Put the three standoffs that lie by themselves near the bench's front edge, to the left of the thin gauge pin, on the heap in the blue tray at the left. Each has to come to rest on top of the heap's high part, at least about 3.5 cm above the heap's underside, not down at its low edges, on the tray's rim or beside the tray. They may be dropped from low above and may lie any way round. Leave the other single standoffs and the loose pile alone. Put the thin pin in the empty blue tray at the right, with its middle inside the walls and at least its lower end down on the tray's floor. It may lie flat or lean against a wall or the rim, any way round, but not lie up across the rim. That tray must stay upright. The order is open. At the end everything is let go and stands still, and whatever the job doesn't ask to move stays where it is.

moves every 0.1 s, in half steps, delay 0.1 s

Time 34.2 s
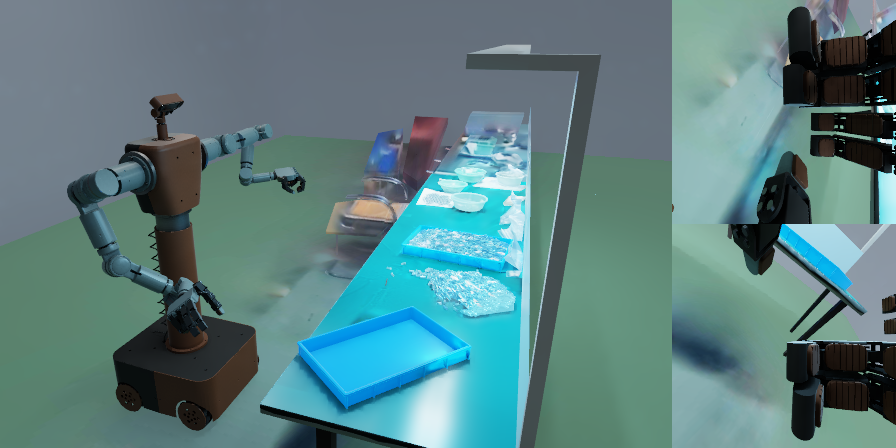C520 R398719613571570498513489599145e310688656 L448693902512599509579485560021e389618915 E500545

R500506500e499510496 L500506500e500508500
Re499510496 Le498504501
Re500506500 Le500504500
Re500502500 Le500502500
Re500502500 Le500502500
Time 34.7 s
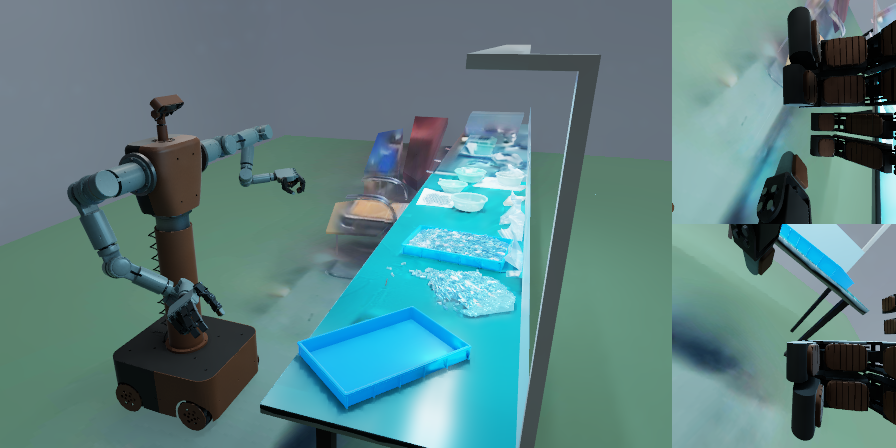C520 R398720614571570499512489599145e310689655 L448694902512599509579485559021e390619914 E500545

Re500502500 Le500502500
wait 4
B505498496
B509496492
B514495489
B517494488
B518493487
B518493487
B518493487
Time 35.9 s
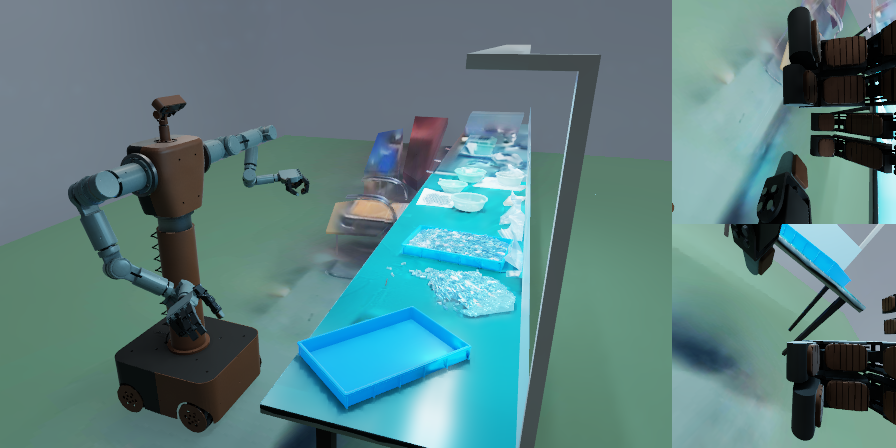C520 R399720609571570497514489598145e311689653 L454694896512599509580485558021e396619910 E500545

B517493487
B517493487
B517493487
B518493487
B518493487
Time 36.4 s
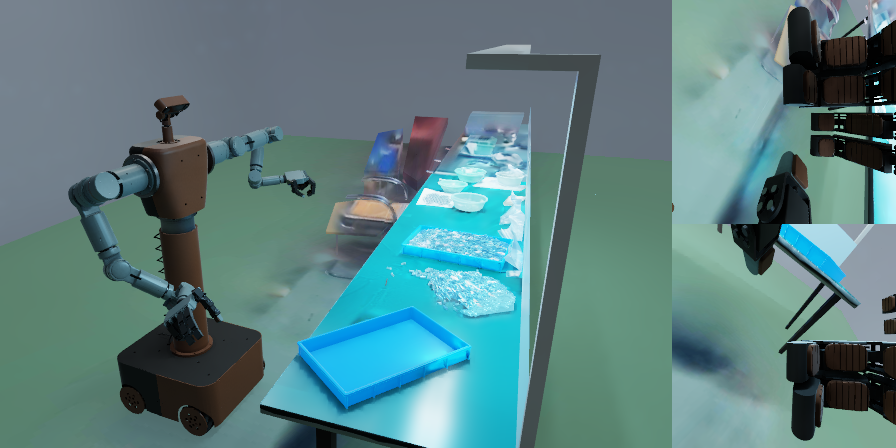C520 R398720603571570495517489598145e313689649 L463694888513599509582485555021e405619904 E500545

B518492487
B518492487
B518493486
B518493486
B517493487
